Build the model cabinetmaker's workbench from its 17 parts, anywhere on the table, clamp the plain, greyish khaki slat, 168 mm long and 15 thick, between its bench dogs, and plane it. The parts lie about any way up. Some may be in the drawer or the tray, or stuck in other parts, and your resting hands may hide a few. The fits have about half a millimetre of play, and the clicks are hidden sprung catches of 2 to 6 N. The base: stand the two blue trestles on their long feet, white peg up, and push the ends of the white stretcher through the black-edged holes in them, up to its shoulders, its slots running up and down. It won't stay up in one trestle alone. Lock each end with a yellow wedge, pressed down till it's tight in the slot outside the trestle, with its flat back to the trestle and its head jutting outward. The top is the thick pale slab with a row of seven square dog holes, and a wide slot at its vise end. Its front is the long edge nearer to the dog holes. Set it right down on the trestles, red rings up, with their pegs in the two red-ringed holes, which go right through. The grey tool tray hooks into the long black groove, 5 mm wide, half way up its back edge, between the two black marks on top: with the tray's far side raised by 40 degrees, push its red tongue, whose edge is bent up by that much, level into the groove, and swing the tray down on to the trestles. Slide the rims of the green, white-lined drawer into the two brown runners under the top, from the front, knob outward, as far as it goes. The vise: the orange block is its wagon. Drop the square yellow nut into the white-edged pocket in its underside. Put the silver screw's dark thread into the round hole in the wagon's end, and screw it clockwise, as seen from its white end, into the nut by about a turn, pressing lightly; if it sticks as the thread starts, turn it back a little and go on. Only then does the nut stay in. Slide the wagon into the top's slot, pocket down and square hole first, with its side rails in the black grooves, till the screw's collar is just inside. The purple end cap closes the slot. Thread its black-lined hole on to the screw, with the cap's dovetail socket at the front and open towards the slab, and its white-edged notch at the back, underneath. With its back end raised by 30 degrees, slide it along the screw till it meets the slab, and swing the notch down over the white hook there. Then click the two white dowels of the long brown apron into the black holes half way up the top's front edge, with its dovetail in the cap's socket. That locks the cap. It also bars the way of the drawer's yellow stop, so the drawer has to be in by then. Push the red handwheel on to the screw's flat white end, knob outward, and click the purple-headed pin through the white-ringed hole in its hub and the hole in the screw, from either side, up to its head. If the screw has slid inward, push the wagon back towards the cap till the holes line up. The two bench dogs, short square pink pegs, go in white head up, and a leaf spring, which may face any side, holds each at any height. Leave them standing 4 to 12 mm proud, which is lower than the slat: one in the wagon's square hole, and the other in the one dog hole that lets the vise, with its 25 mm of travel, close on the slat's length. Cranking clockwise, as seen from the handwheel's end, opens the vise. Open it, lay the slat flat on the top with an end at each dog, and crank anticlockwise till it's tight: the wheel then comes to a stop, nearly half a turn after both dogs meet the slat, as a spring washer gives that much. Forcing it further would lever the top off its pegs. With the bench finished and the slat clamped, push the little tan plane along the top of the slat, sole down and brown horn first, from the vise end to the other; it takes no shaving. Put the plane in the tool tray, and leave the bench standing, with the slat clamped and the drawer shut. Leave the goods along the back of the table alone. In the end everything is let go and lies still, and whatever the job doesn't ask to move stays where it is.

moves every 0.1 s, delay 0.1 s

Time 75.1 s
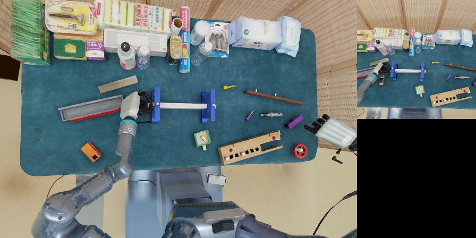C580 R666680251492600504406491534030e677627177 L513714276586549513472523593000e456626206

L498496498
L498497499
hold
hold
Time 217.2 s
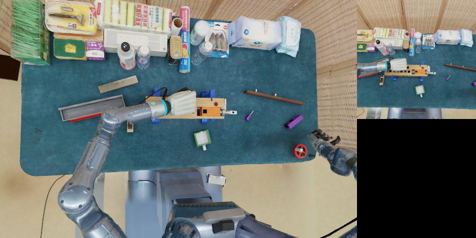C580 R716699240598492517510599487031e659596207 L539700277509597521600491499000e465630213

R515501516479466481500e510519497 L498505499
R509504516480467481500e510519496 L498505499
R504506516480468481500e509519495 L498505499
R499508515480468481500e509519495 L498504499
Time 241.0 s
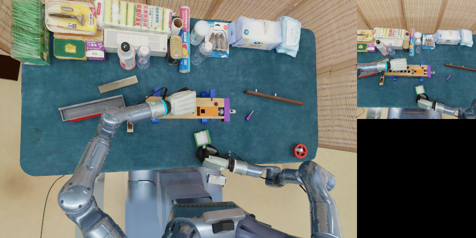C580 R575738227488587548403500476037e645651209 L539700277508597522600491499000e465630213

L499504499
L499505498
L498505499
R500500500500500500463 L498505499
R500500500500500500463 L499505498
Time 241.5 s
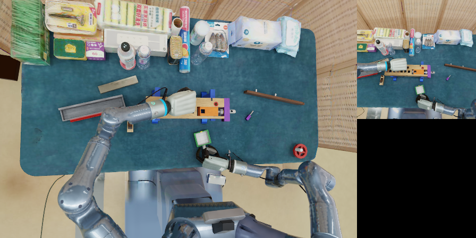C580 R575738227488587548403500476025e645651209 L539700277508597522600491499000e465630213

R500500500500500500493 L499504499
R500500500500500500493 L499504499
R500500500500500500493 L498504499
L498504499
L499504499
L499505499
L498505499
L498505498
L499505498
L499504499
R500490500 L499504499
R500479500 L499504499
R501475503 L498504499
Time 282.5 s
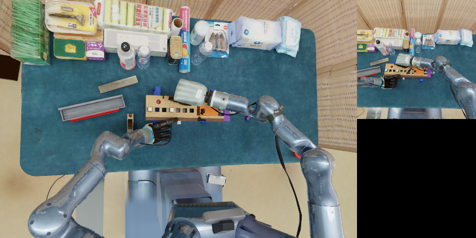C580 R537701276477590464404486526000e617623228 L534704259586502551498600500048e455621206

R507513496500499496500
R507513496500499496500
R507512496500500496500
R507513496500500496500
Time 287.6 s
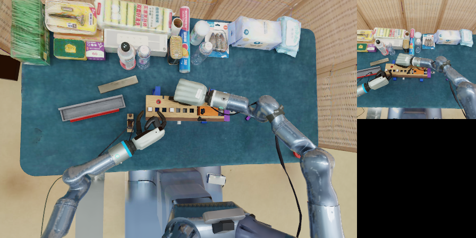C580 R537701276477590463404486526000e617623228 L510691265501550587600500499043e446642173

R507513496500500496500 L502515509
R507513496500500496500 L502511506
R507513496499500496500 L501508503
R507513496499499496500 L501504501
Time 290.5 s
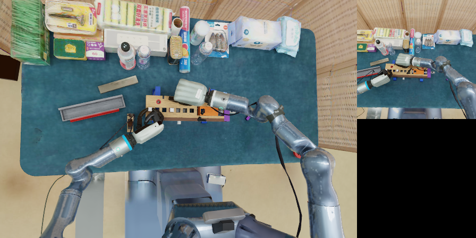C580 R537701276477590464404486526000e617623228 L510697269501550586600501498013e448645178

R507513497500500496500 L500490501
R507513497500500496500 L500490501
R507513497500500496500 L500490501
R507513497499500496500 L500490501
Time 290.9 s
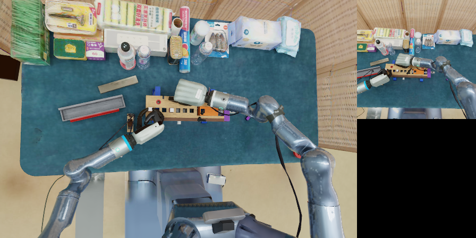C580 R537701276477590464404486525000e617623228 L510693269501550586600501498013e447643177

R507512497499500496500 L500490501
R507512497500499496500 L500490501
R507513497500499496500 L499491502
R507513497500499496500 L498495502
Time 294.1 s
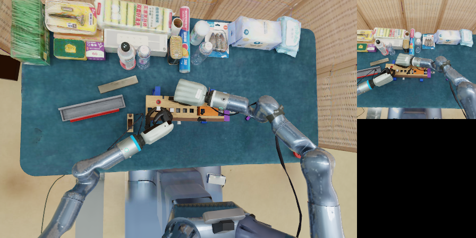C580 R537701276477590463404486526000e617623228 L517688269501550586600500499013e446641177

R507512497500499496500
R507512497500499496500
R507513497500499496500 L500505500500501502492
R507513497500499496500 L499509501500501504492
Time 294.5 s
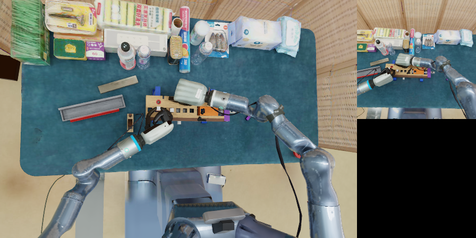C580 R537701276477590463404486526000e617623228 L517689269501550586600501498013e446641177

R507513497500500496500 L499507501
R507513497500500496500 L499503501
R507513497500500496500
R507513497500500496500
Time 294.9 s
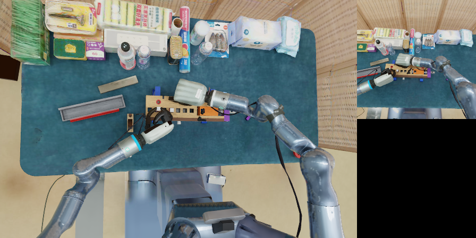C580 R537701276477590463404486525000e617623228 L517691269501550586600503497013e446641178

R507512497500500496500
R507512497500500496500
R507512497500500496500
R507512497500499497500
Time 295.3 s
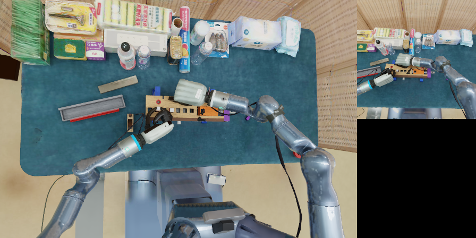C580 R537701276477590463404486526000e617623228 L517691269500550586600503498013e446641178

R507512497500499497500
R507512497500500496500
R507512497500500496500
R507512497500500496500
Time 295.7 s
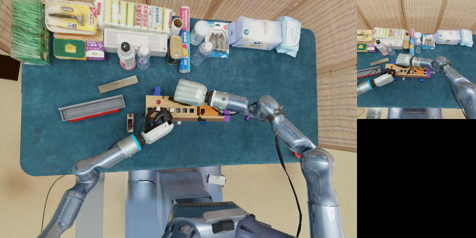C580 R537701276477590464404486525000e617623228 L517691269500550586600504498013e446641178

R507512497500500496500
R507512497499500496500
R507512497499499496500
R507512497500499496500
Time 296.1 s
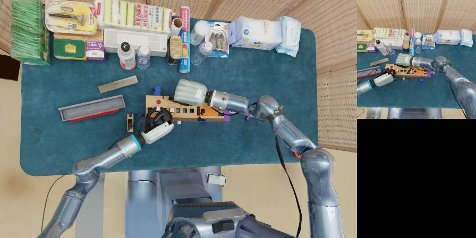C580 R537701276477590463404486526000e617623228 L517691269500550586600504498013e446641178

R507512497501499496500
R507512497500500496500
R507512497500500497500
R507512497500500497500 L500502500
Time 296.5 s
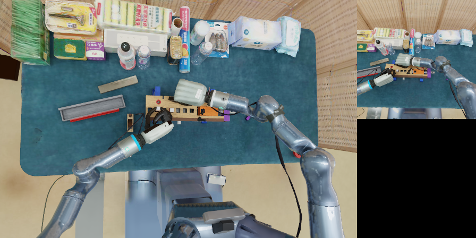C580 R537701276477590464404486525000e617623228 L517691269500550586600504498013e446642178

R507512497500500496500 L500504500
R507512497499500496500 L500504499
R507512497499500496500 L500505499
R507513497500499496500 L500506499
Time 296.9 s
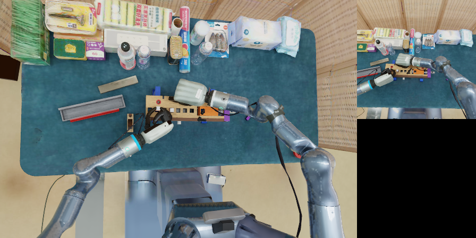C580 R537701276477590463404486526000e617623228 L517692269500550587600503498013e447642178

R507513497500499496500 L500500500
R507513497500499496500 L500500500500500500492
R507513497500499496500
R507513497500500496500
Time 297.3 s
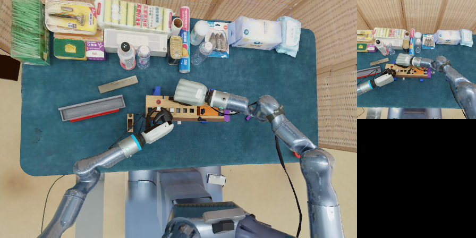C580 R537701276477590463404486526000e617623228 L517692269501550587600503497013e447642178

R507513497500500496500
R507513497500500496500 L500502500
R507513497500500496500 L500504500
R507513497500500496500 L499506500
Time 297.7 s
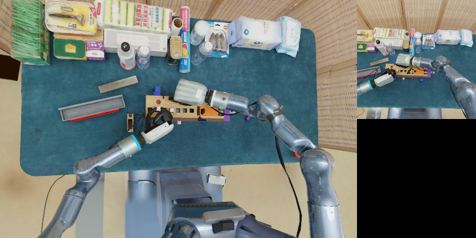C580 R537701276477590463404486526000e617623228 L517692269501549587600503497013e447643178

R507512497500500496500 L500500500
R507512497500499496500 L500500500500500500492
R506512497500499496500
R507512497500499496500
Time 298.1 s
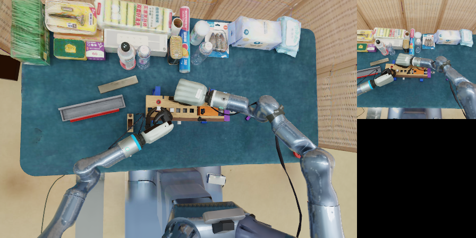C580 R537701276477590463404486526000e617623228 L517692269501549587600502497013e447643178

R507513497500500496500
R507513496500500496500
R507513496500500496500 L500499500
R507512497500500496500 L500497500
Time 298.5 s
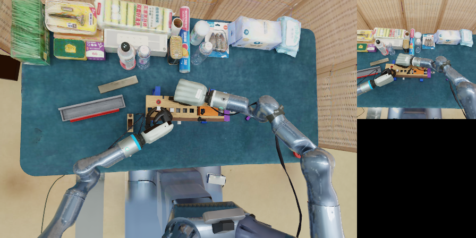C580 R537701276477590464404486526000e617623228 L517692269501549587600502497013e447643178

R507512497500500496500 L498497500
R507512497500499496500 L496499500500500501492
R507512497499499496500 L497499500
R507512497500499496500
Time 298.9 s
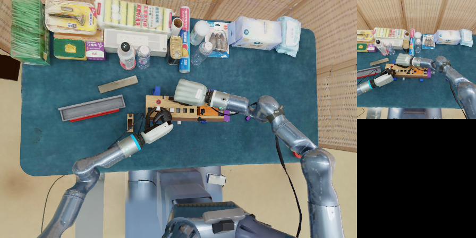C580 R537701276477590463404486526000e617623228 L517691269501549587600503497013e447643178

R507513497500499496500
R507513497500500497500
R507513497500500496500
R507513496500500496500
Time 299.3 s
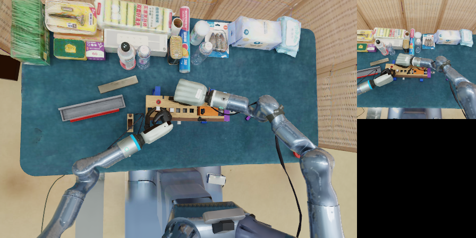C580 R537701276477590463404486525000e617623228 L517691269501549587600504497013e447642178

R507512497500500496500
R507512497500500496500
R507512497499500496500
R507512497499500496500 L500503500
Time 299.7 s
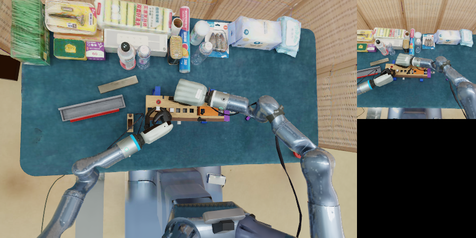C580 R537701276477590463404486526000e617623228 L517691269501549587600503497013e447642178

R507512497500499496500 L500506500
R507512497501499496500 L500505500
R507512497500499496500 L500506500
R507512497500500496500 L500500500
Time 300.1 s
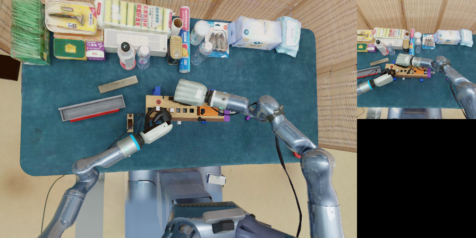C580 R537701276477590463404486526000e617623228 L516692269501548587600503497013e447643178

R507513497500499496500 L500500500500500500492
R507512497500500497500
R507513497500499496500
R507513496499500496500
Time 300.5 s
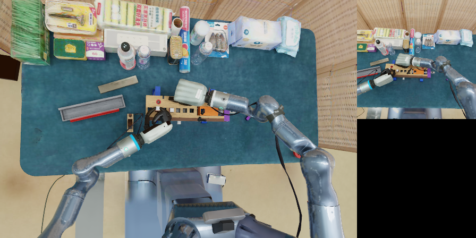C580 R537701276477590463404486526000e617623228 L516692269502549587600503497013e447643178

R507513497500499496500 L500502500
R507512497500500496500 L500504500
R507513496500500496500 L500506500
R507513497500500496500 L500500500
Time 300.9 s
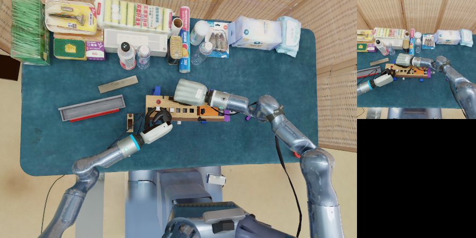C580 R537701276477590463404486525000e617623228 L517692269502548588600502496013e447644178

R507512497500499496500 L500500500500500500492
R507512497500499496500
R507512497500500496500
R507513496500500496500
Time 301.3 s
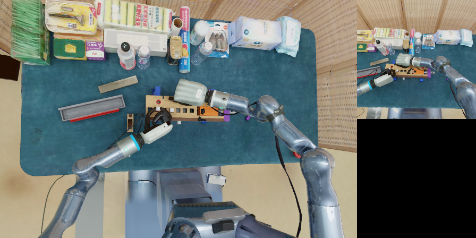C580 R537701276477590463404486525000e617623228 L517692269502548588600502496013e448644178

R507513497500500496500
R507512497500499496500
R507512497500499496500
R507513497500500496500 L500498500
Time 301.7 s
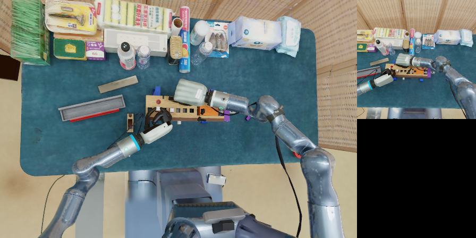C580 R537701276477590464404486525000e617623228 L517692269502548588600502496013e448644178

R507513496500500496500 L500496500
R507512497499500496500 L500497499
R507512497499500497500 L501498498499499501492
R507513497500499496500 L501499498
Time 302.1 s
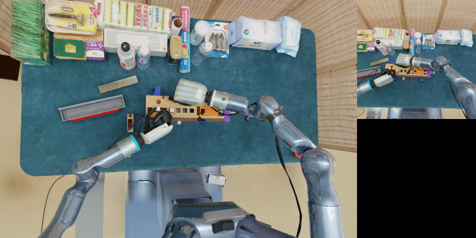C580 R537701276477590463404486526000e617623228 L517691269502548588600503496013e447643178

R507513497500499496500
R507513497500499496500
R507513496500499496500
R507513496500500496500
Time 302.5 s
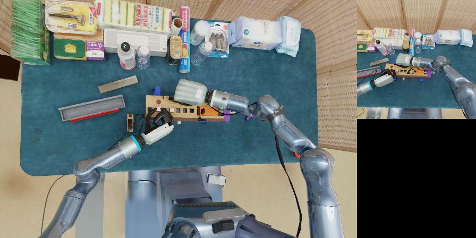C580 R537701276477590463404486526000e617623228 L517691269501548588600503497013e447643177

R507513497500500496500
R507513497500500496500
R507513497500499496500
R507513497500499496500 L500502500
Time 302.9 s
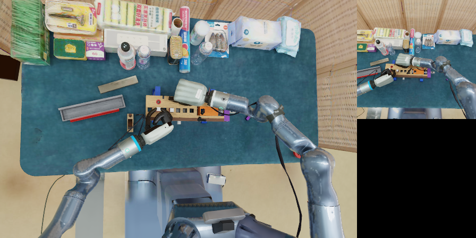C580 R537701276477590463404486526000e617623228 L517691269501548588600503497013e447643177

R507513496500500496500 L500505500
R507513496500500496500 L500505500
R507513497500500496500 L501504499
R507512497500500496500 L501506499
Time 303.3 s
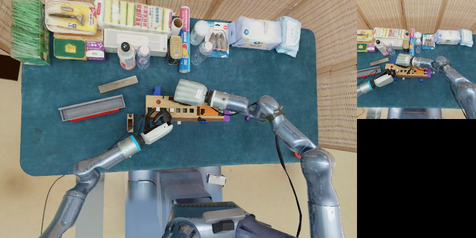C580 R537701276477590464404486526000e617623228 L517693269501549587600503498013e447644177

R507512497499499496500 L501505499
R507512497499499496500 L501504499
R507513497501499496500 L501502499
R507513497501500496500 L501502499
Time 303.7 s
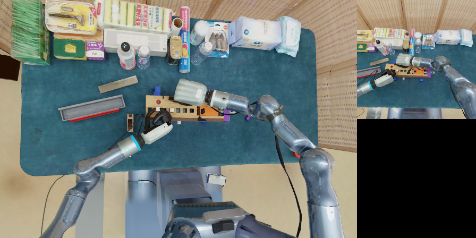C580 R537701276477590463404486525000e617623228 L517693269501548587600503498013e448644178

R507512497500500496500 L501501499
R507512497499500496500 L501501499
R507512497499500496500
R507512497500499496500
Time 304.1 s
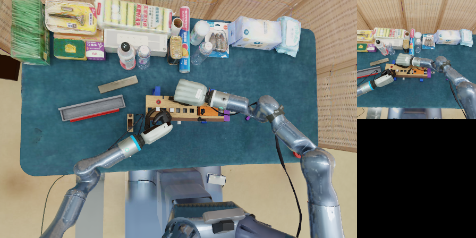C580 R537701276477590463404486526000e617623228 L517694269501548588600503498013e448644178

R507513497500499496500
R507513497500499496500 L501503500
R507513497500500496500 L501506500
R507513497500500496500 L500506499
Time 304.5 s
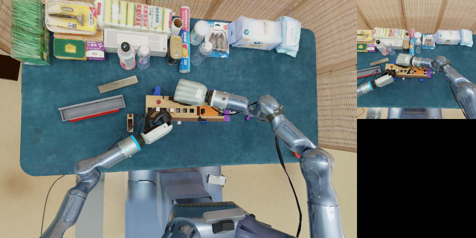C580 R537701276477590463404486525000e617623228 L517695269500549587600503497013e448645178

R507513497500500496500 L500505500
R507512497500500496500 L501505500
R507512497500500496500 L501506500
R507512497500500496500 L500506500
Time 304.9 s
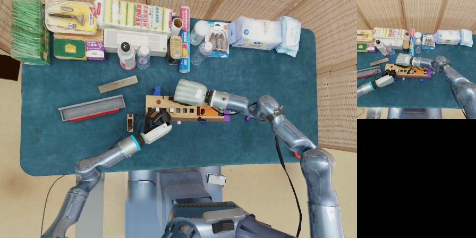C580 R537701276477590463404486526000e617623228 L517698269501549587600503497013e449647178

R507512497500499496500 L500505500
R507512497500499496500 L500503500
R507512497500500496500
R507513497500500496500
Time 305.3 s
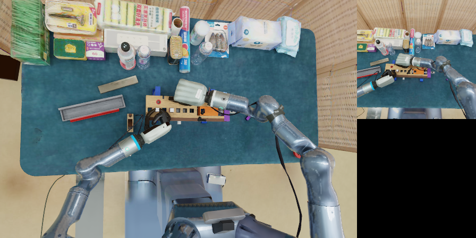C580 R537701276477590463404486525000e617623228 L517699269501548587600503497013e450648178

R507512497500500496500
R507512497500499497500
R507512497500499497500
R507512497499500496500
